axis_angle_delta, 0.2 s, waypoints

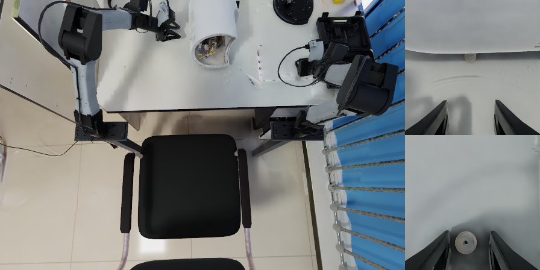R 304 -446 14, 67 12 -73, 17 -99 0, 41. L 433 96 48, 8 -86 -50, -100 -9 -1, 44. Camera -209 -15 879, 22 0 -98, 0 -100 0

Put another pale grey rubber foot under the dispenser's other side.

right position: -0.3 0.2 -0.3; rotation: 0.27 0.96 -0.01 1.1; gripper: 1.3
left position: 0.0 0.0 0.0; rotation: -0.12 -0.92 -0.37 0.2; gripper: 4.5
